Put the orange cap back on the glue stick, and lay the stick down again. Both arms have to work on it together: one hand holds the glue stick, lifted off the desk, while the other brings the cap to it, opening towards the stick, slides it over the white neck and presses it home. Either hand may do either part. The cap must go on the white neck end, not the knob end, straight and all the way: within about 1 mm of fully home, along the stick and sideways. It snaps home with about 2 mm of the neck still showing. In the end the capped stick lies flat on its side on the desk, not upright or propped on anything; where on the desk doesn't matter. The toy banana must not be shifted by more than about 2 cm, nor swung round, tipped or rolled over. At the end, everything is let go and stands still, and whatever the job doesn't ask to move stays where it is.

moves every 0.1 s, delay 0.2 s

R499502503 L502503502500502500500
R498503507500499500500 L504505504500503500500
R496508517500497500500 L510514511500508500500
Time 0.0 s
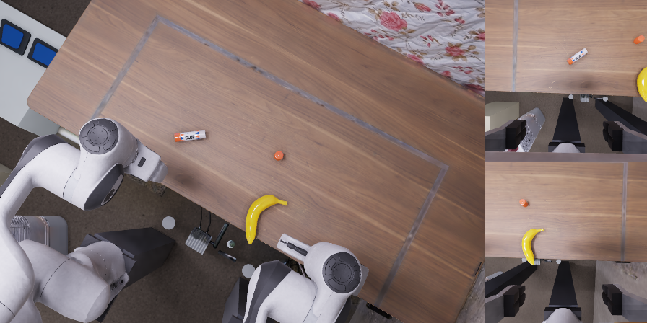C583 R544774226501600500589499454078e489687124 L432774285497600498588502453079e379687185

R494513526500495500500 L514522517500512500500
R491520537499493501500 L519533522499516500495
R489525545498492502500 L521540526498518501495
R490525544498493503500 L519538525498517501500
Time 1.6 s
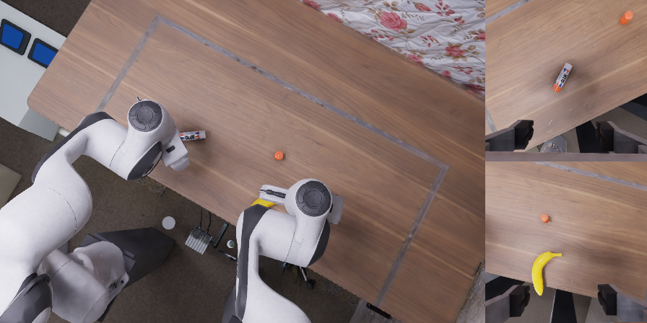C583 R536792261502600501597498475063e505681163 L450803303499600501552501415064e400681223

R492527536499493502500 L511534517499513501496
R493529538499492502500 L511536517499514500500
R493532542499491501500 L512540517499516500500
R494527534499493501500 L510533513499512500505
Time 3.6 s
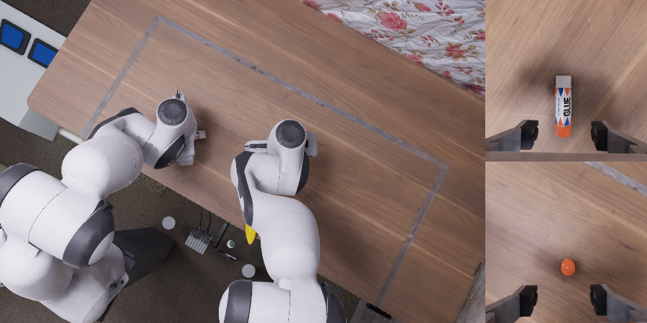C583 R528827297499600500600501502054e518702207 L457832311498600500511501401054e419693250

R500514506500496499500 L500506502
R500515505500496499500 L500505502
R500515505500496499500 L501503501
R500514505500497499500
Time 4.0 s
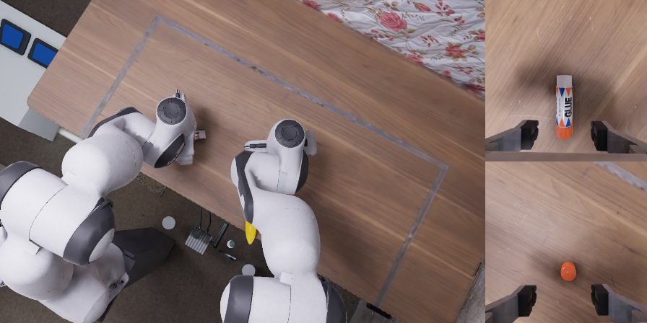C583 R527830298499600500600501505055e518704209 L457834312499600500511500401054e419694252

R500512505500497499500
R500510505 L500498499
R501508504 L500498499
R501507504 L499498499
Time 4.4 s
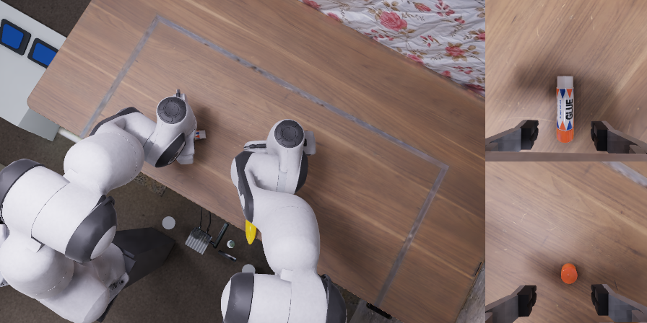C583 R527832298499600500600501505055e518705210 L458834312499600500511500401054e419695253

R501507504 L499498499
R501507503 L499498499
R501506502 L499498499
R501503501 L499498499
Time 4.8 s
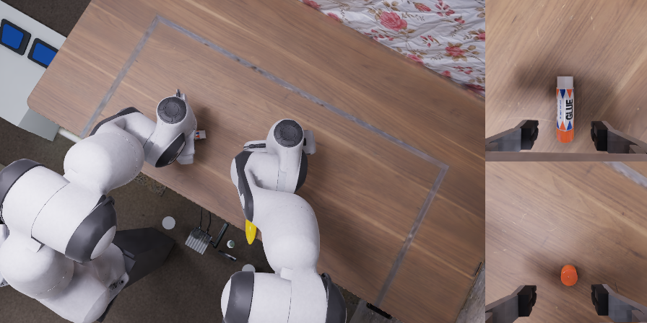C583 R527832299500600500600500507055e518705210 L458834312499600500511500401054e419695252

L499498499
L499498499
R500498500 L499498499
R500498499 L499498499
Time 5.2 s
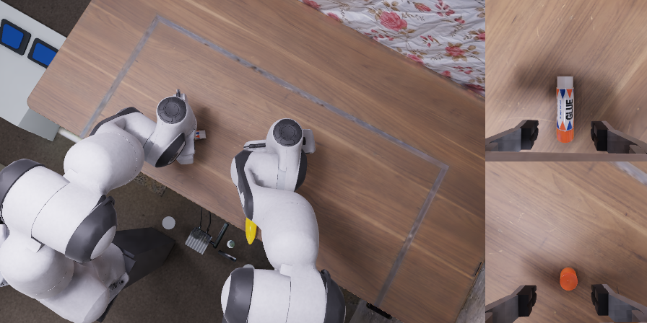C583 R527834300500600500600500508055e518706212 L458834312499600500511500401054e419694252

R500499499 L499498499
R500499498 L499498499
R500499498 L499499499
R500499498 L499499498
R500499498 L499500498
R500499498 L499500498
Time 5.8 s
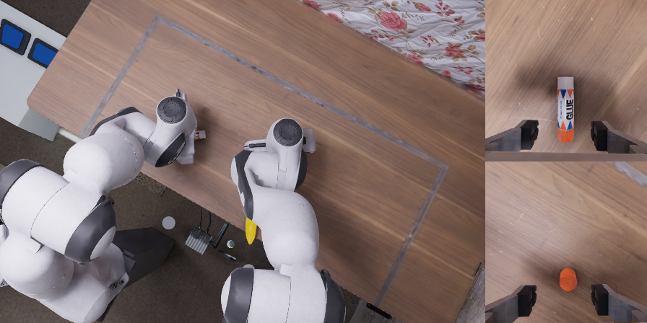C583 R527834300500600500600500508055e518706212 L458834312500600500511500401054e419694252

R501504497 L500506499
R502510496 L502511499
R503518495499500500494 L504519500500499500495
R503524494500500500494 L505525501500499500495
R503527495 L507529502
R502523496 L507528503500499500505
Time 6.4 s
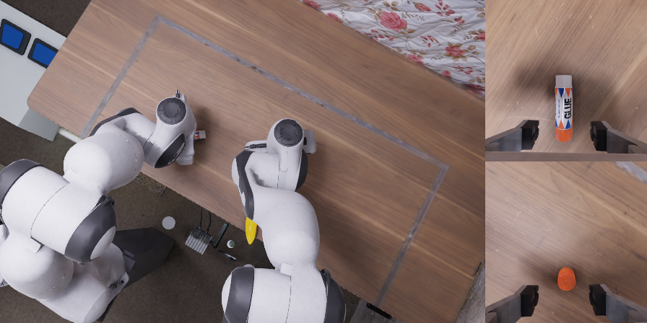C583 R528835299501600500600499508048e519707212 L457835312499600499511499401048e419695253

R501519497500500501496 L508526504
R500515498 L509523506
R500513500 L510521507
R500512501 L510520507
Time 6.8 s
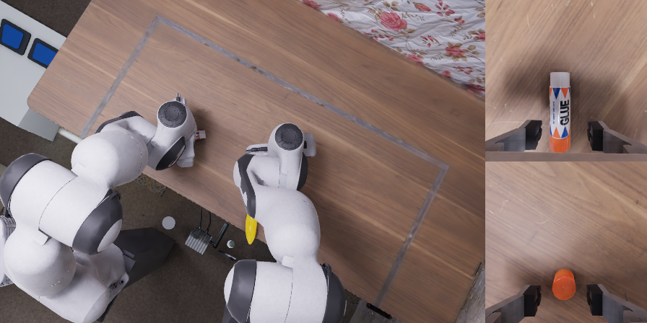C583 R529842298500600499600500508044e520710215 L457840311499600499511499401047e421697256

R501512501 L509519507
R501512502 L509519507501499499496
R501512502 L509519506
R501510503 L508517506
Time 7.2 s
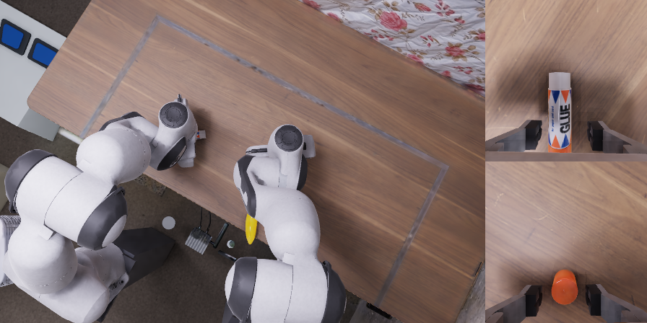C583 R529844297500600499600500508044e520711216 L457843311499600499510499401047e423699257

R500508503 L508514506501499500505
R500506504 L508512506
R500504504 L508511506
R501504504 L508510506
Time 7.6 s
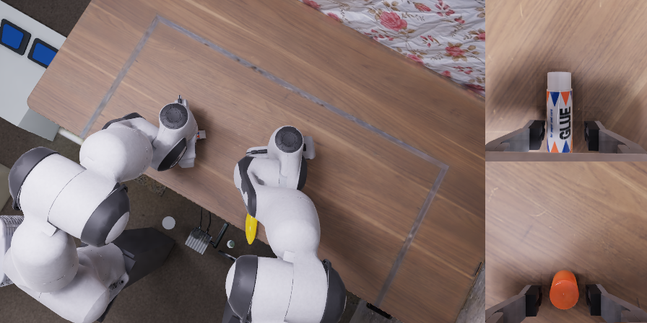C583 R529846297500600499600500508044e520712216 L457845311499600499510499401040e423700259

R501504504 L507510506
R500504504 L506510505
R500504503 L504508504
R500502502 L502505503
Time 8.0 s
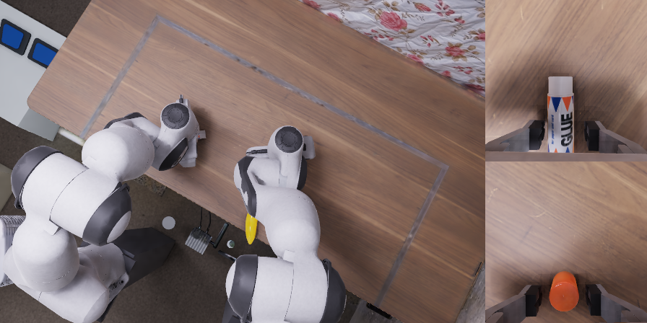C583 R529846297500600499600500508044e520712217 L459846312500600500510500401041e424701259

L500501502
L499498501
L499497500
L499497499
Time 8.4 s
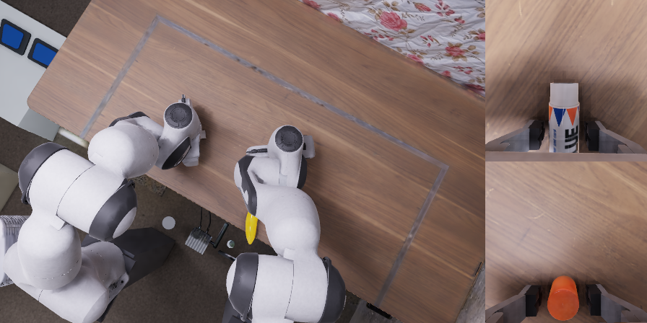C583 R529847298500600500600500508044e520713217 L460848313499600500512500401041e426703261

L499497498
L499497498
L499497498
L499497498
L499497499
L499497499
R500499499500500500460 L499497498500500500460
R500499499500500500460 L498498498499500500460
R500499499500500500473 L498498498499500500474
R500499499500500500475 L498499498499500500475
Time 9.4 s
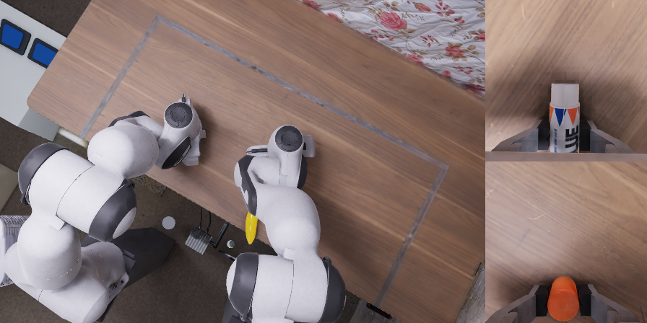C583 R529847298500600500600500508027e520713217 L460848313499600500511500401026e426703261

R500499499500500500475 L498499498499500500475
R500499499500500500475
R500497499 L499494500
R500496499 L500488500
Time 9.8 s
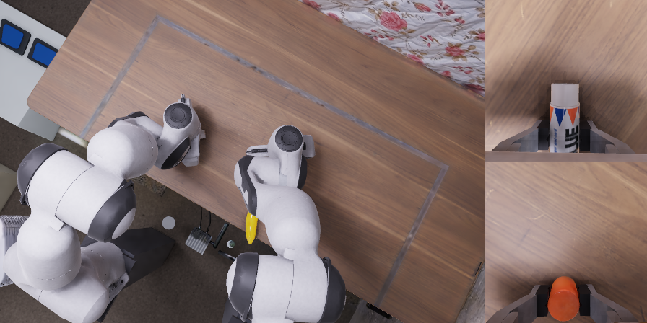C583 R529847298500600500600500508026e520713217 L459847312499600500511500401026e425702260

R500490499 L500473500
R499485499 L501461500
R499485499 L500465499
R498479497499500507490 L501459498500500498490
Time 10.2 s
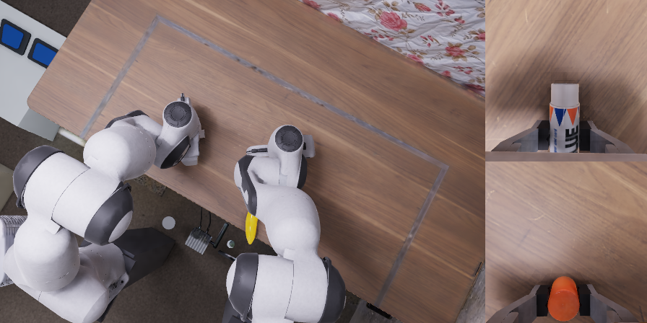C583 R529846298500600500600500508026e521713217 L459844313499600500512500401026e424700258

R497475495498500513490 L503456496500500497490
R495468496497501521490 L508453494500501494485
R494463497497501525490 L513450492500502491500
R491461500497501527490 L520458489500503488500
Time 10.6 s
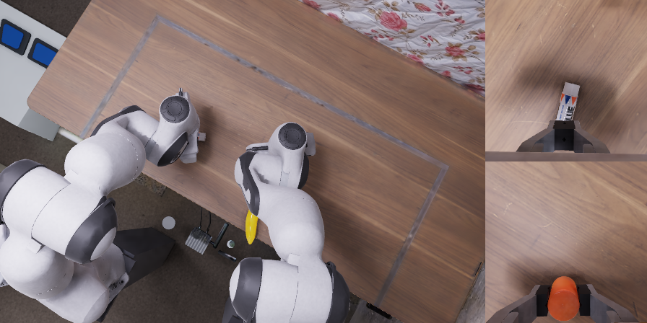C583 R528842299494600500599506509026e523711214 L460831313500600500512500401000e419694251

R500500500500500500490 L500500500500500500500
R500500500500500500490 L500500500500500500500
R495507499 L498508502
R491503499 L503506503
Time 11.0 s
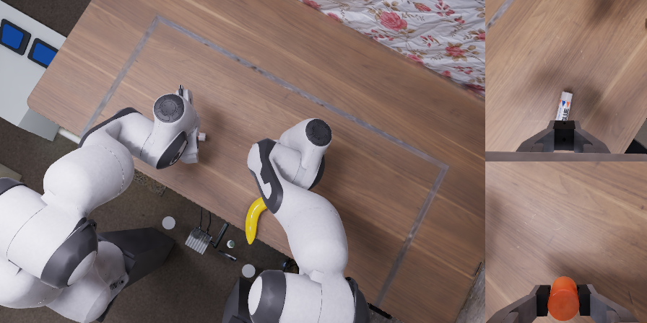C583 R529833299478598498597522509026e530708209 L463820312506600502511501401000e413688243

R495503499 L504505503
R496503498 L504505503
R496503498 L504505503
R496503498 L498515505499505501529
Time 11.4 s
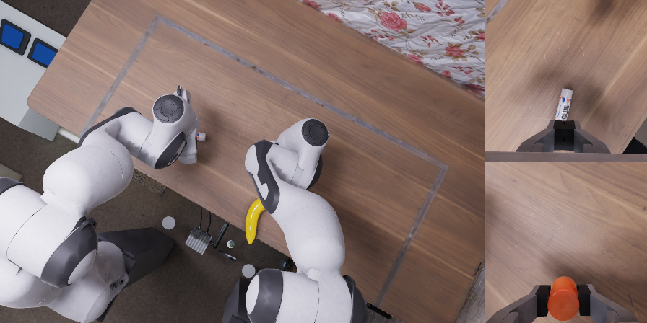C583 R528834299479598498597521510026e529708210 L462821311506600502511501401000e413689244

R496503498 L493523506499509502529
R497502499 L490528508499511502523
R498502500 L492525509499510502500
L495523510500509501526
L498520510500509501526
